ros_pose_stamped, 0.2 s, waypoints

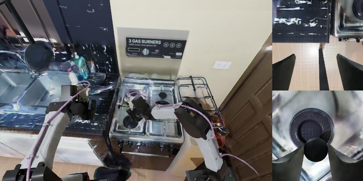R 388 48 0, 49 46 -74, 66 -75 -3, 44. L 307 301 189, 56 -9 -82, -17 -98 -1, 75. Camera -114 51 821, 67 -3 -74, -8 -100 -3
right_pose: {position: {x: 0.3875, y: 0.0480, z: 0.0003}, orientation: {x: -0.874, y: -0.324, z: -0.335, w: 0.141}}
right_gripper: {position: 0.0437}
left_pose: {position: {x: 0.3068, y: 0.3013, z: 0.1893}, orientation: {x: 0.951, y: -0.084, z: 0.297, w: 0.022}}
left_gripper: {position: 0.0754}

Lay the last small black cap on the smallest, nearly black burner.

right_pose: {position: {x: 0.3968, y: 0.0650, z: 0.0129}, orientation: {x: -0.855, y: -0.341, z: -0.358, w: 0.157}}
right_gripper: {position: 0.0329}
left_pose: {position: {x: 0.3070, y: 0.3013, z: 0.1895}, orientation: {x: 0.951, y: -0.083, z: 0.297, w: 0.021}}
left_gripper: {position: 0.0757}
